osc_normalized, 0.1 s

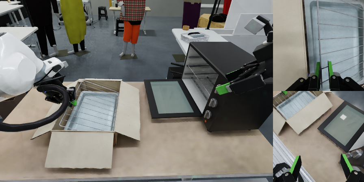R 282 -251 324, 46 48 -74, 72 -69 0, 87. L 437 276 113, 27 -31 -91, -3 -95 31, 19. Camera -67 24 568, 79 -5 -61, -4 -100 3

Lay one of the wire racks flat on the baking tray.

[0.000, 0.000, 0.000, 0.000, 0.000, 0.000, -0.99, 0.000, 0.000, 0.000, 0.000, 0.000, 0.000, 1.00]
